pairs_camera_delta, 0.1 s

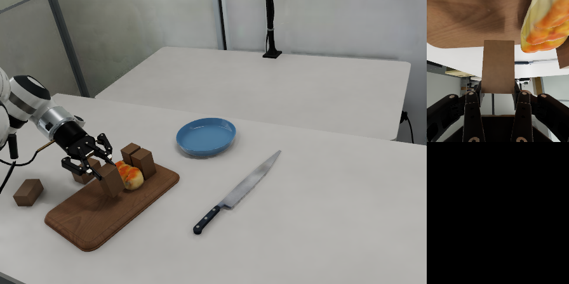R -282 75 1052, 74 64 -22, 63 -53 56, 46. Camera 738, -12 -82 -56

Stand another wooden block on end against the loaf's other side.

position x=+0 y=+9 z=+26 rotation rx=-2.1 ry=-1.5 rz=+1.3 grip=-40
